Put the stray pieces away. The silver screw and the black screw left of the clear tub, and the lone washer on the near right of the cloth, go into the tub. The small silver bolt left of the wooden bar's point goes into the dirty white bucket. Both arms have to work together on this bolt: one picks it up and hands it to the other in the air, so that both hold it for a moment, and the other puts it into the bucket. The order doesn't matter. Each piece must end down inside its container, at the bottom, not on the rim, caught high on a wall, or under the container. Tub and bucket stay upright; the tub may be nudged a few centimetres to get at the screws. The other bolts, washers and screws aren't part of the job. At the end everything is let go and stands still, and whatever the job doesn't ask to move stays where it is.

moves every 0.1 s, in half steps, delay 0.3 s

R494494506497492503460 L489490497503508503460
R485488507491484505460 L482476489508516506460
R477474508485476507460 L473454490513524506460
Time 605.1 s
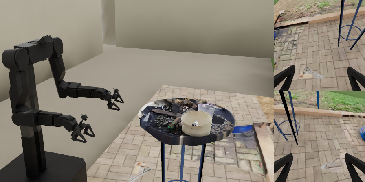C520 R433722646579549463466485407099e318703679 L473727781583554485473516405099e362702822

R466476513482470510464 L460452488516530509460
R464476518482468510480 L456452487518532509465
R467474522485468511494 L454452484516534509482
R469470521484468510500 L456450483516534509500
R469470521484468508500 L458450487518532509500
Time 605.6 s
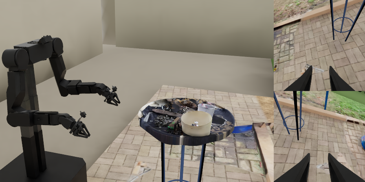C520 R429718650582552474486474404031e313700671 L466721779573564477455520413024e364700828

R467474522484466510500 L459450484518532509500
R468476523483466512500 L462448481516532509500
R469474521482468510500 L466444482515532508500
R472470524484468510500 L473436482514532504500
R472472524484466510500 L469440483515534506500
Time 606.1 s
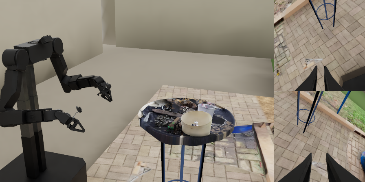C520 R423714655581557490515463408027e307694659 L454714776555577469431521431012e367695838

R475468521484466508500 L466446482515534508500e568448539
R477464518484468508500 L469446483516532505500e577438542
R482458521483466506500 L467448490521534506500
R482458521483466506500 L463448483517534507500
R481462519484468508500 L463450479515532508500e602384546
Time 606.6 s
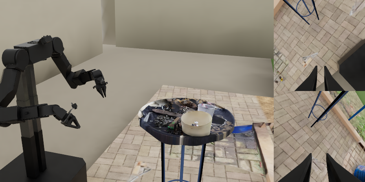C520 R414711662574567505546455423027e303685647 L442704771534587465412516456012e378688845

R482462521484466508500 L465450497521534506500e608360546
R482462521484466508500 L465452497521536506500
R481464519484468508500 L460456488518534509500
R480466522484466508500 L460458486516534509500
R478466522484466508500 L464456493517534507500
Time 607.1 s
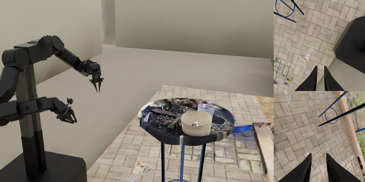C520 R407704669561577518573453450027e306674635 L431693767511596473401508487012e402663854

R480464522484466508500 L463458496520532508500e567384473
R478466522484466508500 L460460494520532508500e562388465
R480468522484466508500 L465458495518532509500
R478470522484466508500 L459462491516532511500
R479468520485468507500 L458462482516534509500e545408439
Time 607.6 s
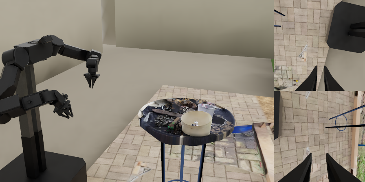C520 R400699675546586523588457482027e314665628 L419683763492599486402494517012e420638849

R477468520485466507500 L477474487509522503500e530424456
R475472519482466508500 L497490497503508497500
R475472521484466510500 L497500505
R475472521484466510500e558426478 L497502503e504464492
R475472519484468510500e561418481 Le504452488
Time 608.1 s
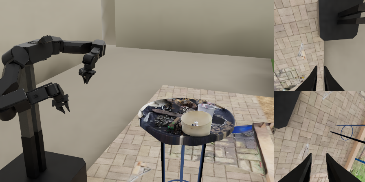C520 R394694680532592523593465512027e323657623 L411674761482598499408483536012e429618839

R472470516482466510500 L504494507503502495500
R473474520482466510500 L500494500
R473476526484464510500 L496500499e504458488
R476476529488466508500e571424510 Le505446484
R479478526490470508500e565424510 L504496505
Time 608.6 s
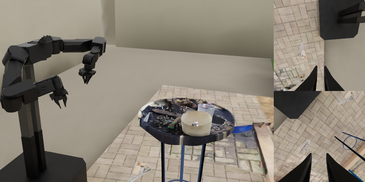C520 R386688685514598515587480545027e339639619 L412675761482598500408484536012e430612838

R487478511487476504500 L497498497
R488488515495486504500 L495502497e504458480
R490492514497488503500 L496502499e503448478
R489488512497488503500e529454511 L506494504
R492484515495486504500e537444515
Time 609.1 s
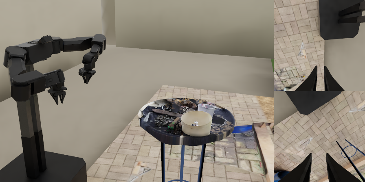C520 R381683689504600506575493566027e353624621 L411675761482598499408483536012e430607837

R494482508492484501500 L496502499
R488490515495484504500 Le501464483
R487490513497488505500 Le500458481
R496490508498492501500e515472508 L507494502
R499492503e506478504
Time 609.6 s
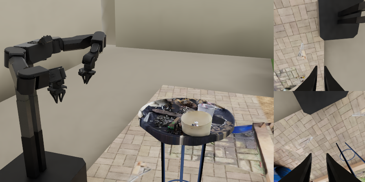C520 R379682691500600502569499573027e359617624 L411675761481598499408483536012e430602835

R500494500
R499494504
R497494505
R499496504
R499496504 L504498499
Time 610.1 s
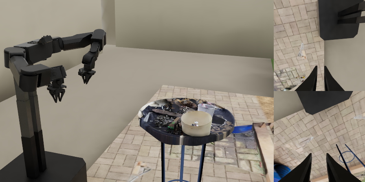C520 R378681692499600500565501576027e362614625 L411675761482598500409483537012e430598833

R501496502
hold
hold
B505500499
B510501499
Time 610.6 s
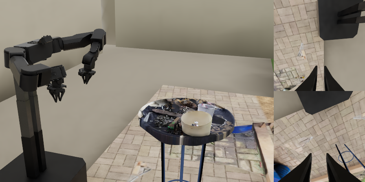C520 R378681692499600500565500576027e362614626 L411675762482598500408483537012e430597833

B515501499
B519501500
B520502500
B520502500
B520502500
B520503500
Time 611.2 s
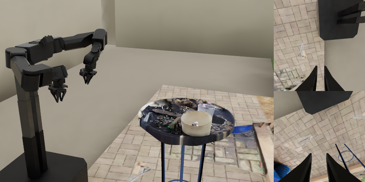C520 R381681691499600500565500576027e365614625 L414675761482598500408483537012e433597832

B520503500
B520503500
B520503500
B520503500
B520503500
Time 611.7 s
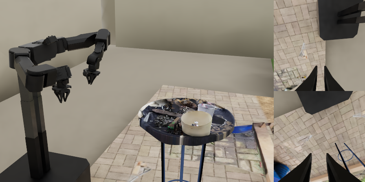C520 R387681690499600500565500576027e371614623 L420675759482598500408483537012e439597830

B520503500
B520503500
B520503500
B520503500
B520503500
